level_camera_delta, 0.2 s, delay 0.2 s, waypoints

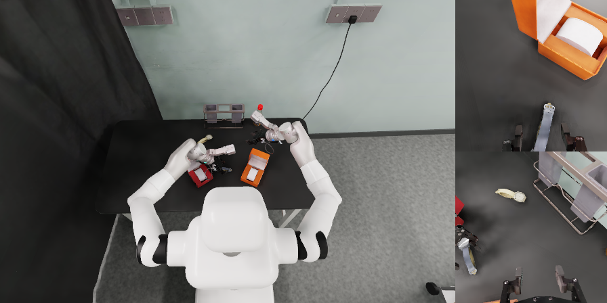R 136 1071 704, -59 72 37, 54 0 84, 48. L -11 1191 588, 52 85 11, 21 0 -98, 56. Camera 1227, 1 87 50, 100 -1 0

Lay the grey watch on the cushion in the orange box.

R501500500500500500501 L502515499500499499501
